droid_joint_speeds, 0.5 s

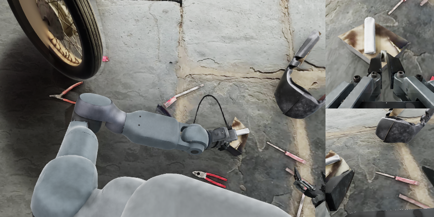R joints -118 55 62 106 37 -9 -24, 313 -464 274, 81 13 -58, 15 -99 -2, 101. L joints 21 -69 64 -94 -60 30 -23, 360 -177 179, 32 -57 -75, -87 -50 1, 8. Camera 102 53 1207, 28 9 -96, 31 -95 0

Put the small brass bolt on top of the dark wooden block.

[0.00, 0.00, 0.00, 0.00, 0.00, 0.00, 0.00, 0.00, -0.03, -0.24, 0.14, 0.29, -0.04, -0.13, 0.01, 1.00]
